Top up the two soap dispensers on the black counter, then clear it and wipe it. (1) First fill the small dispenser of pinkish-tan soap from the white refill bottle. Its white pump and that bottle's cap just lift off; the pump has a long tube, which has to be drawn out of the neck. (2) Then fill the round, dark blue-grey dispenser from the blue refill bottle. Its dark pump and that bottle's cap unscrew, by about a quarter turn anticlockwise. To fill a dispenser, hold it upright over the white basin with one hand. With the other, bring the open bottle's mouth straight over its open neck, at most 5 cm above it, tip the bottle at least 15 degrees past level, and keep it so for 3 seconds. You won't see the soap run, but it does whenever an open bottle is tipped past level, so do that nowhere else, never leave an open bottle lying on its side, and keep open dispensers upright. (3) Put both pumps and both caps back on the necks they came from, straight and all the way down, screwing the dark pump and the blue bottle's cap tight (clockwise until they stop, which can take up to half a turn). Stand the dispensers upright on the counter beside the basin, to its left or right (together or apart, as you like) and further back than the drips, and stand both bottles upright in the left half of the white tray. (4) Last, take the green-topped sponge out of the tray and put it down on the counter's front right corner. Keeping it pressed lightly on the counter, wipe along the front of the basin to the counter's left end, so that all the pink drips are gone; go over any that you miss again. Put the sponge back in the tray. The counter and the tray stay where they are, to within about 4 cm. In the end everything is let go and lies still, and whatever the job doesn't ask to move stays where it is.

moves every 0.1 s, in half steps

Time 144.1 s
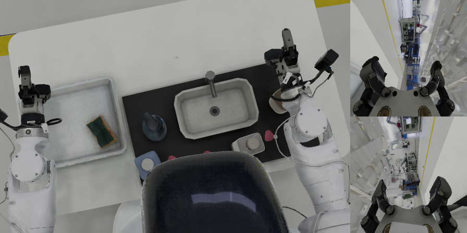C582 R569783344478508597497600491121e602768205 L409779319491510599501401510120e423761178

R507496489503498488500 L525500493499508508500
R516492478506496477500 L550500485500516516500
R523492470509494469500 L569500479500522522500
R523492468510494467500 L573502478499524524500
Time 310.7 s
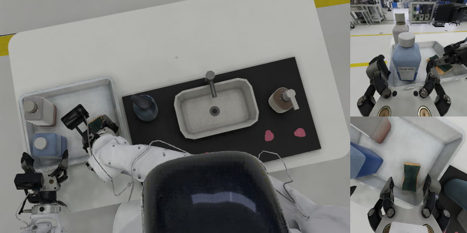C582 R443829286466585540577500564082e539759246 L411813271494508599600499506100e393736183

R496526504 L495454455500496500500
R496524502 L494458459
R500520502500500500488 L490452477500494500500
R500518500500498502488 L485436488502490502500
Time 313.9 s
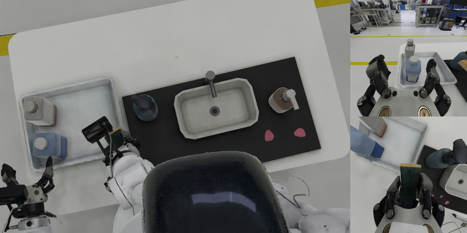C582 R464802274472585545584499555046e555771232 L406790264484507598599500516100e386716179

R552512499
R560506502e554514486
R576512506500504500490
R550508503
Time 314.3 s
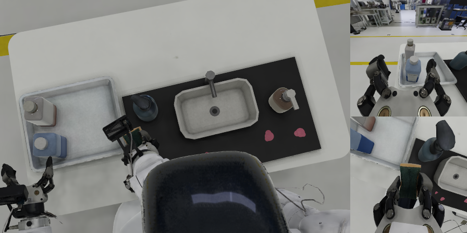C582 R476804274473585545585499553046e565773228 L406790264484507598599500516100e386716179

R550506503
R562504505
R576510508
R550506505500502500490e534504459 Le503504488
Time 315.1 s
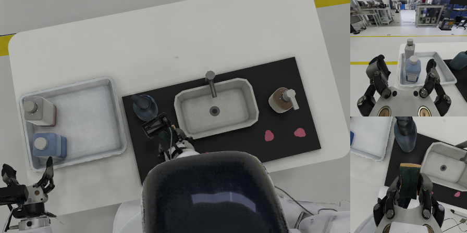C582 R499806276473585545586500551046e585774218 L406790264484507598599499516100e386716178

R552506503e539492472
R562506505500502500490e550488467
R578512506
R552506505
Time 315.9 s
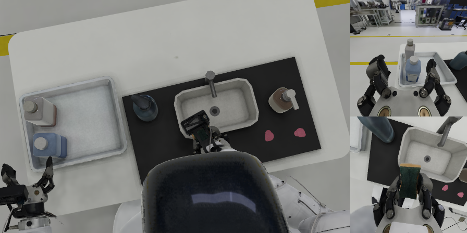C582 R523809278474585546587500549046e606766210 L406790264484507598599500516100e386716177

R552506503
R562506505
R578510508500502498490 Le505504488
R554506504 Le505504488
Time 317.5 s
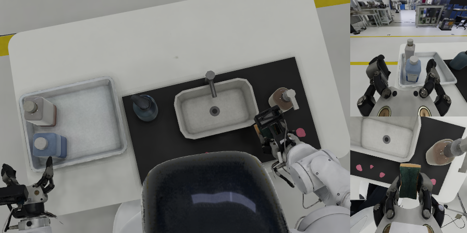C582 R569815282476585547589500546046e635734198 L406790264484507598599500516100e387717176

R556510502e513466491
R564508505500502500490e513462487 Le505504490
R582512507 Le505504488
R556508502
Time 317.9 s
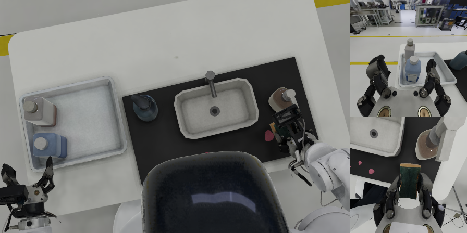C582 R581816283476585547589500545046e637728195 L406790264484507598599500516100e387717175

R556508502500504498490
R562508505
R580512506500506498490
R556508504
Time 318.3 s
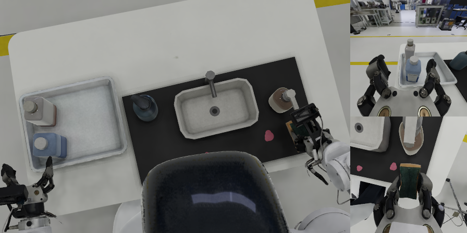C582 R593818284478585548590499544046e637725192 L406790264484507598599500516100e387717174

R546512501
R542516502
R546518503500504500490
R536514502
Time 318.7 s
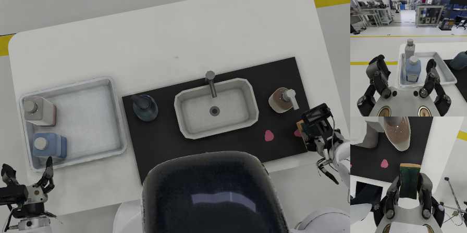C582 R601821284478585548590499543046e637724191 L406790264484507598599500516100e387717174

R524510501
R512512499500504500490
R504516498
R500518498
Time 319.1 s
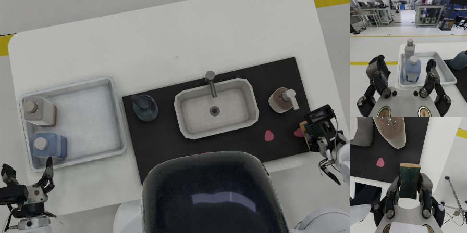C582 R603824283479585548591500541046e637725191 L406790264484507598599500516100e387717174

R502516500
R500514502500502500490
R502514502
R500512500
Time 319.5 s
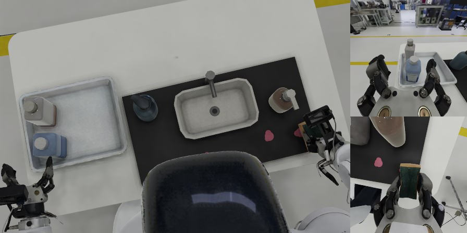C582 R603827283479585548592500540046e636726192 L406790264484507598599500516100e387717174

R502506500
hold
hold
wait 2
R500516502
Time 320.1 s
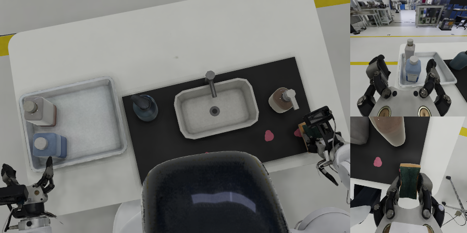C582 R603828283479585548592500540045e636727193 L406790264484507598599500516100e387717174

R498532502
R498534498
R498524500
R500516500
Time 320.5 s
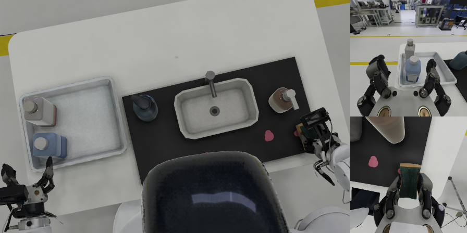C582 R603833283479585548592500540045e636730194 L406790264484507598599500516100e387717174

R500512500
R479506494
R457502487
R436502479
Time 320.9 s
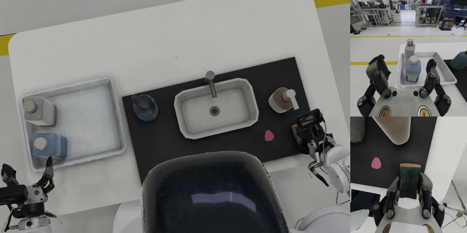C582 R600834283480585549592499540045e635731194 L406790264484507598599500516100e387717174

R428504474
R422502474498496502490
R420502475498492502490
R420504481498486502490
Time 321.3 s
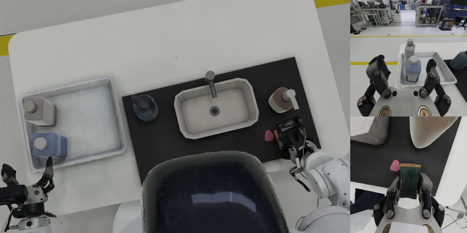C582 R584834279478585549590498543045e633735194 L406790264484507598599500516100e387717174

R421504486498482502490
R423502486498480502490
R423502486498478502490
R421502482498478502490
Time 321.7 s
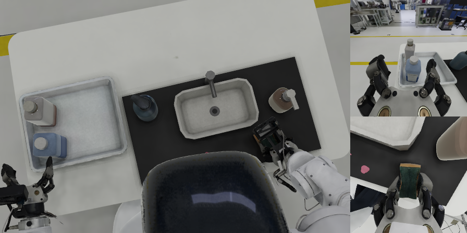C582 R570834278472585545583498556045e632740198 L406790264484507598599500516100e387717174

R422502480498478502490
R422502478496478502490
R424502478498478502490
R424502478498478502490
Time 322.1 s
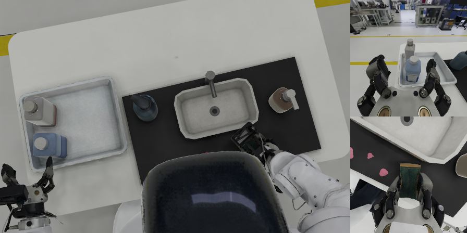C582 R555834275465585540573498568045e629746201 L406790264484507598599500516100e387717174

R424504476498480502490
R422502478498480502490
R422502476498480502490
R424504476498482500490
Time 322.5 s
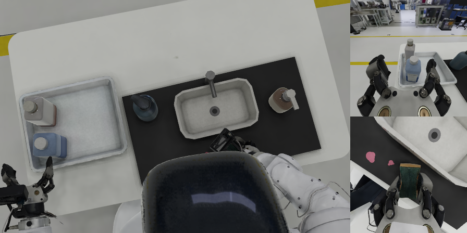C582 R540834271460585535563499578045e623752204 L406790264484507598599500516100e387717174

R426504476498482500490
R424502476498482502490e468534519
R426504478498484500490
R426504478498484500490
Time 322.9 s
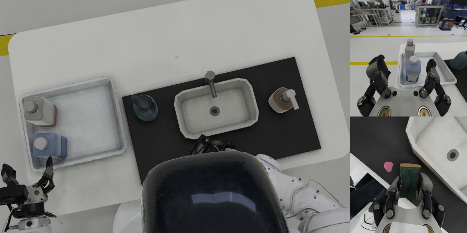C582 R528834268457585530555498584045e617758207 L406790264484507598599500516100e387717174

R426502476498484502490
R428504476498484500490
R428504476498486500490
R426502476498486500490
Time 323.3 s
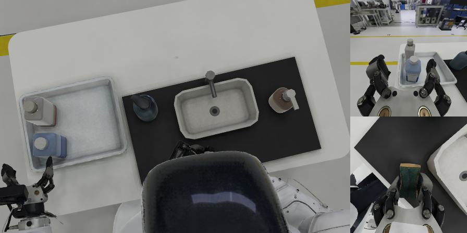C582 R512834265453585525545499589045e607765210 L406790264484507598599500516100e387717174

R428504474498488500490
R426504476498490500490
R428504476498490500490
R428504476498490500490
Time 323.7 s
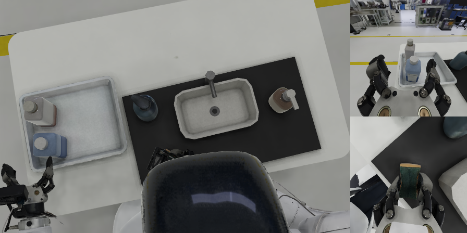C582 R497834261451585522539499592045e597770212 L406790264484507598599500516100e387717174

R430504477498492500490
R428504474498492500490
R428504474498492498490
R440504480498494498490
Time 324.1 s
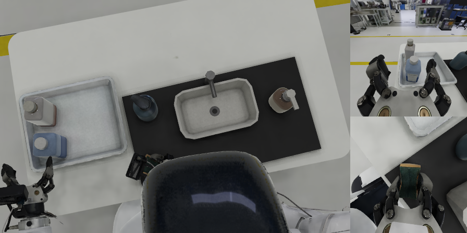C582 R483833257450585519534499594045e586773214 L406790264484507598599500516100e387717174

R452504483498494500490
R475488489
R493472493
R498454498
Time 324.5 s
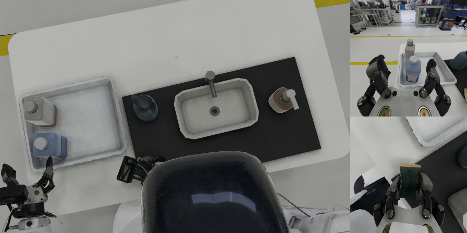C582 R479830256451585517532499595045e582774214 L406790264484507598599500516100e387717174

R498448500
R498454498
R498462500
R498478500
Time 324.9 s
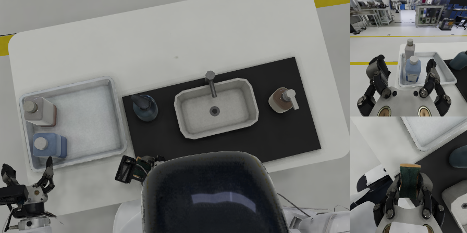C582 R479823256451585517532499595045e582774214 L406790264484507598599500516100e387717174

R496490500
hold
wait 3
R484484520
R469470543500498500490
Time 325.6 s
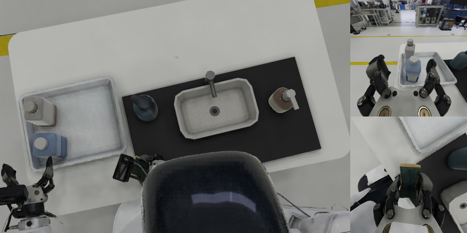C582 R477820258450585517531500595045e579774216 L406790264484507598599500516100e387717174

R469470545
R467476545500498500490
R461478546
R454470559502498500490
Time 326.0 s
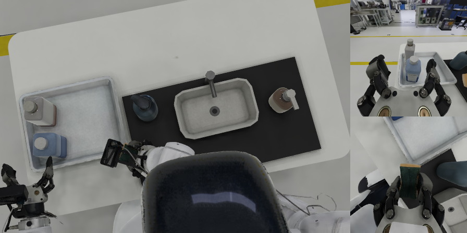C582 R469815267450585516530500595045e570774223 L406790264484507598599500516100e387717174

R472482537
R466494533
R452504535500498500490
R437500544e446482551
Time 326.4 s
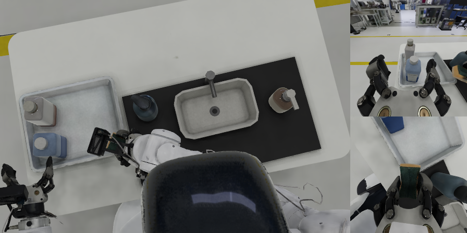C582 R461814274450585515529500596045e561772230 L406790264484507598599500516100e387717174

R461500530e468486539
R461506528500498498490
R446512531
R436510537
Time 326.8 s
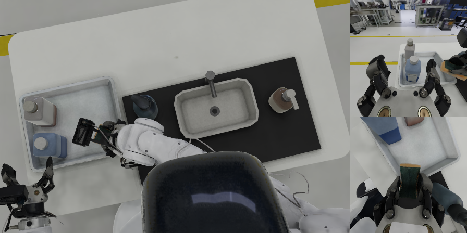C582 R451815280450585515528500596045e553769237 L406790264484507598599500516100e387717174

R459506528
R463520524e472476533
R455536527500498500490e464470538
R452540531
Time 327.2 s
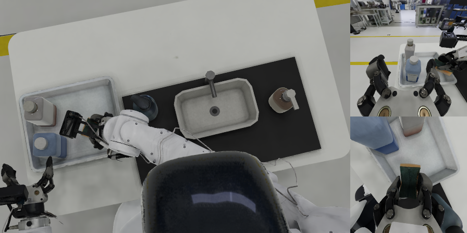C582 R442820286449585514527500596045e545763243 L406790264484507598599500516100e387717174

R463550522
R474562513
R489558507
R496546504e486482517
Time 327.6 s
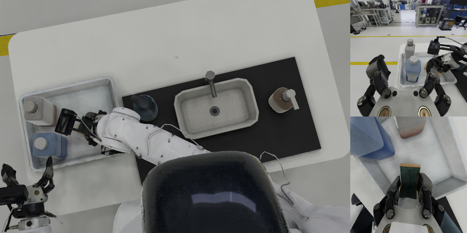C582 R437830288449585514527501596045e537758245 L406790264484507598599500516100e387717174

R498538502e490486515
R504528504
R502516500
R498504500500500502522
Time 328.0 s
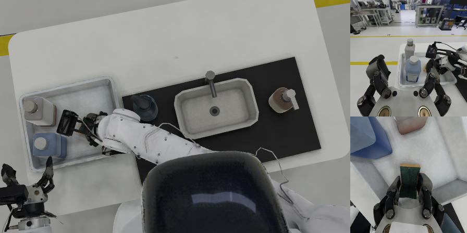C582 R437835288450585514527500596046e536756247 L406790264484507598599500516100e387717174

R500502500500500500522
R500502500500500500519
hold
hold
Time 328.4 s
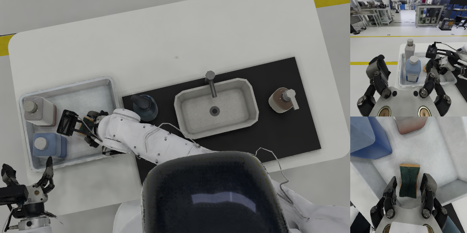C582 R437835288450585514527500596066e537757247 L406790264484507598599500516100e387717174

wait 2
R515474496
R529446493
R546430487
R558426482500502502500e586536507
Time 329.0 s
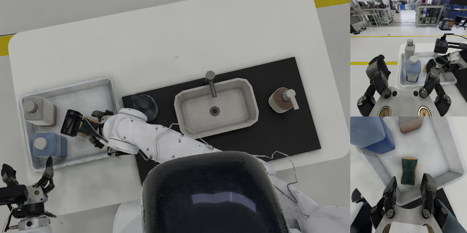C582 R444824286450585514528500596066e546762246 L406790264484507598599500516100e387717174

R571430479500504502500e592532506
R577434478502504500500
R579436474
R579434474500504502500
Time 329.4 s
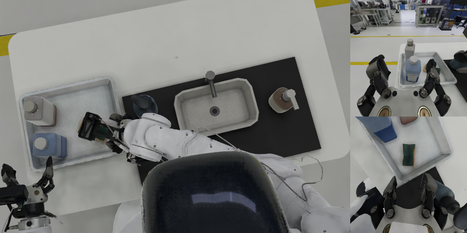C582 R459811282450585516530500595066e563767246 L406790264484507598599500516100e387717174

R579436478
R577436478500504502500
R566448483500506500500e563494513
R552458485e554488522
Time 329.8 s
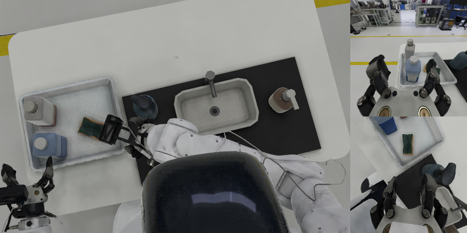C582 R473799278450585517534500594066e575768246 L406790264484507598599500516100e387717174

R531476493
R510492497
hold
hold
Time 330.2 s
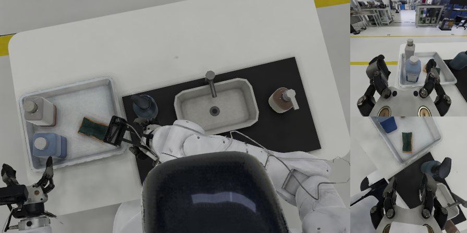C582 R475797277450585518533500594066e578768248 L406790264484507598599500516100e387717174

hold
hold
hold
hold
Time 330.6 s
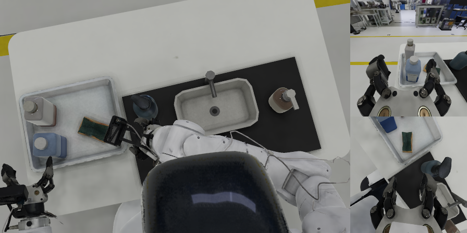C582 R475797277451585518534500594066e578767248 L406790264484507598599500516100e387717174

hold
hold
hold
hold
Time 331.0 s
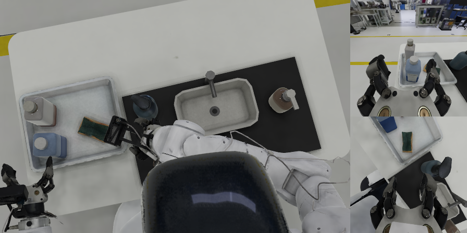C582 R475797277451585518534500594066e578768248 L406790264484507598599500516100e387717174

hold
hold
hold
hold
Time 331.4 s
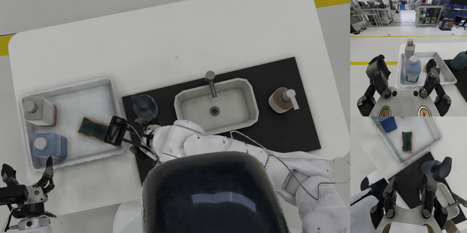C582 R475797277451585518534500594066e578768248 L406790264484507598599500516100e387717174

done
